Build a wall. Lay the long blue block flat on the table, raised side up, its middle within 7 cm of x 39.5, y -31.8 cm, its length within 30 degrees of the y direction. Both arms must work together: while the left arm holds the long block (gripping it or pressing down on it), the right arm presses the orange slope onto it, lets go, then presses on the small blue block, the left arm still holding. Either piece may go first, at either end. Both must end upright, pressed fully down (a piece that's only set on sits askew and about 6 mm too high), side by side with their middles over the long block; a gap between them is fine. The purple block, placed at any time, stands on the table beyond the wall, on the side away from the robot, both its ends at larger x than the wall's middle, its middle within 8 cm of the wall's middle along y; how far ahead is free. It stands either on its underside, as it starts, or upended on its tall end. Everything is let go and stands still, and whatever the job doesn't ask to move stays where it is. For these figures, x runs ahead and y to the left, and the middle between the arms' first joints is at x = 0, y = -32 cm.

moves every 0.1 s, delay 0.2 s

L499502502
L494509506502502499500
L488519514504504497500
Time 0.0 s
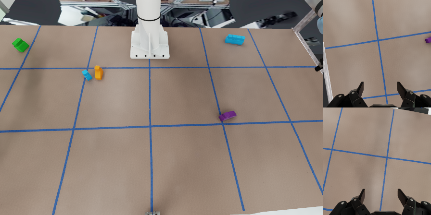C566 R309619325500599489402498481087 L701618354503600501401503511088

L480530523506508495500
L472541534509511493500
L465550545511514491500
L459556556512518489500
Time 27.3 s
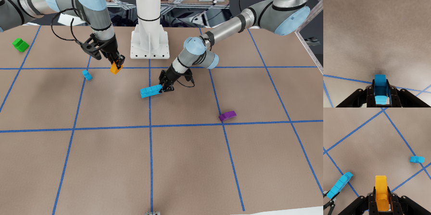C566 R453638369500600500416500554031 L509669355453587484531500405032

L499501502
hold
hold
hold
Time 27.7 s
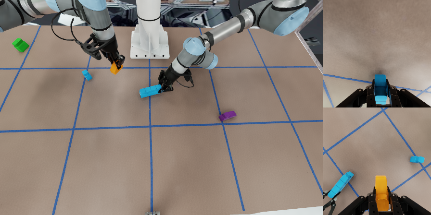C566 R453638369500600500416500554031 L508669356453587485531500405032

L500501500
L500502500
L500503500
L500503499
L500503499
L500503499
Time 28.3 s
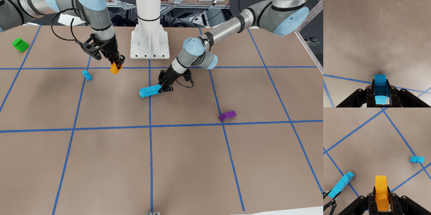C566 R453638369500600500416500554031 L508670356453587485530500405032

L500503499
L500504499
L500504499
L500504499
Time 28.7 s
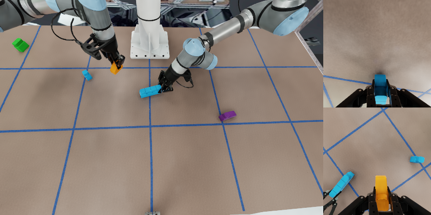C566 R453638369500600500416500554031 L508670356453587485530500405032

L500504499
L500502500
hold
hold
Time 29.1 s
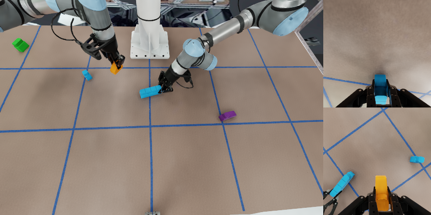C566 R453638369500600500416500554031 L508672356453587485530500405032

hold
L500501499
L500502499
L500503499
L500503499
L500502500
L501502500
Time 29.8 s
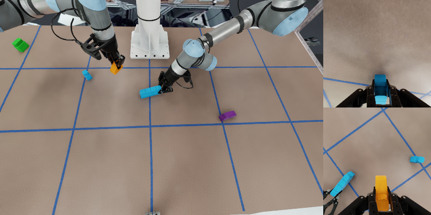C566 R453638369500600500416500554031 L508672356452587485530500405032

L501502500
L501502500
L501502500
L501502500
L501502500
R505502498500503500490 L501502501
R518509492500508500490 L501502501
R538519484500517500490 L502502501
R559529475500526500490 L502502501
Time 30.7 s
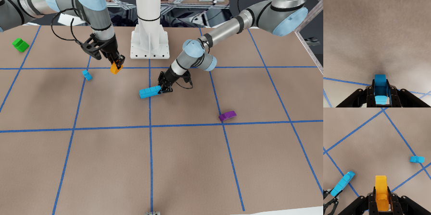C566 R454638369500600500416500555031 L507672356452586485530500405032

R578535468500535500490 L502502501
R592537463500541500490 L502502501
R598534462500543500490 L502502501
R596529464500543500490 L502502501
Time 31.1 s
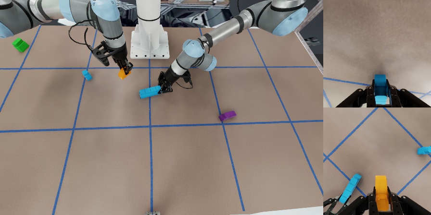C566 R466644364500600500428500570031 L507672356452586485530500405032

R586522469500538500490 L502502501
R566515477500529500490 L502502501
R544509485500520500490 L502502501
R526505491500511500490 L502502501
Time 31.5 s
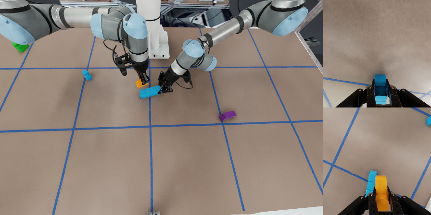C566 R488651356500600500457500590031 L507672356452586485530500405032

R513503495500506500490 L502502501
R507502498 L502502501
R503501499 L502502501
L502502501
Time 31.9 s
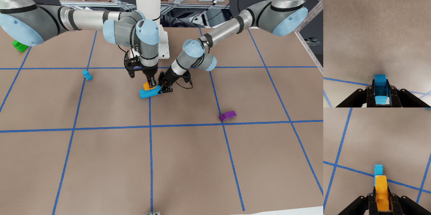C566 R497653353500600500468500595031 L507672356452586485530500405032

L502502501
L502502501
L502502501
L502502501
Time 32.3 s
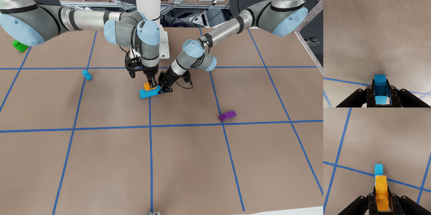C566 R497653353500600500469500595031 L507672356452586485530500405032

R500503499 L502502501
R500506498 L502502501
R500508497 L502502501
R500509498 L502502501
R499509498 L502502501
R499508499 L502502501
R499507500 L502502501
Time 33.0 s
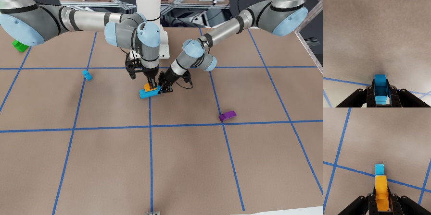C566 R497655352500600500469500595031 L507672356452586485530500405032

R499506500 L502502501
R498506501 L502502501
R498506501 L502502501
R499506501 L502502501
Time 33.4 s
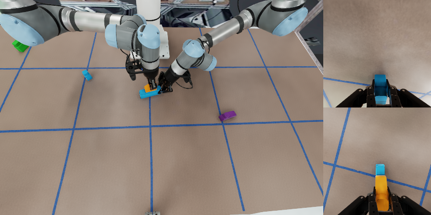C566 R497656352500600500469500595031 L507672356452586485530500405032

R499505501 L502502501
R499505501 L502502501
R499505501 L502502501
R499505501 L502502501
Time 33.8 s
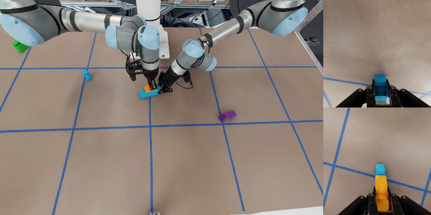C566 R497657352500600500469500595031 L507672356452586485530500405032

R499505501 L502502501
R498505501 L502502501
R498506501 L502502501
R498506501 L502502501
